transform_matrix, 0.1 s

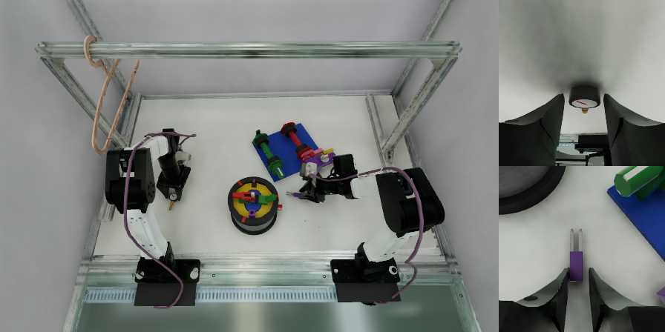R 270 -138 22, 19 84 -50, 98 -22 0, 23. L 279 324 17, -12 5 -99, -21 -98 -3, 43. Camera -167 16 969, 51 3 -86, -1 -100 -4
right matrix: 0.108 0.976 0.189 0.270 0.491 -0.217 0.843 -0.138 0.864 0.001 -0.503 0.022; gripper: 0.023
left matrix: 0.970 -0.212 -0.118 0.279 -0.208 -0.977 0.052 0.324 -0.126 -0.026 -0.992 0.017; gripper: 0.043

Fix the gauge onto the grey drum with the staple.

right matrix: 0.108 0.976 0.189 0.270 0.491 -0.217 0.843 -0.138 0.864 0.002 -0.503 0.021; gripper: 0.000
left gripper: 0.018
